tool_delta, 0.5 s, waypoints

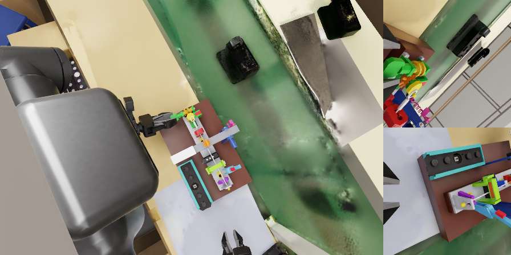R 131 823 -226, -9 81 58, 99 0 15, 25. L -79 883 194, 92 22 32, 38 -68 -62, 41. Camera 973, 0 98 18, 100 0 0

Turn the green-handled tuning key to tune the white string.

R500500500500500500499 L501506500499500465475
